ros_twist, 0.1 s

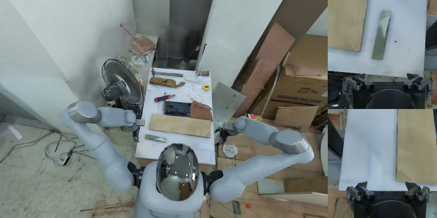R 364 -315 106, 0 33 -94, 100 1 1, 93. L 334 243 100, 1 -14 -99, -100 -9 0, 101. Camera -104 45 1343, 48 3 -88, 9 -100 2

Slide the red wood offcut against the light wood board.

right_twist: {linear: {x: -0.016, y: -0.014, z: 0.000}, angular: {x: -0.01, y: 0.07, z: -0.02}}
right_gripper: {position: 0.102}
left_twist: {linear: {x: 0.000, y: 0.000, z: 0.000}, angular: {x: 0.00, y: 0.00, z: 0.00}}
left_gripper: {position: 0.102}
